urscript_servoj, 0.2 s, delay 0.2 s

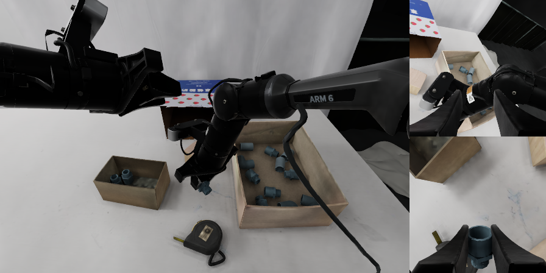R joints 35 107 -73 19 50 -14, 278 -11 97, 3 30 -95, 66 -72 -21, 23. L joints -35 62 -56 -12 22 -27, 252 37 335, 61 -67 -42, -39 -72 57, 34. Camera -33 -29 482, 77 1 -63, 1 -100 -1
servoj([0.6024, 1.8647, -1.2756, 0.3355, 0.8785, -0.2390]) # right
rq_move(196) # right
servoj([-0.6164, 1.0853, -0.9747, -0.2128, 0.3874, -0.4631]) # left
rq_move(168) # left

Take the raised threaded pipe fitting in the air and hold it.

servoj([0.4045, 1.8222, -1.2183, 0.6362, 0.9190, 0.3167]) # right
rq_move(255) # right
servoj([-0.6999, 1.1897, -0.6838, -0.1978, -0.0260, -0.2428]) # left
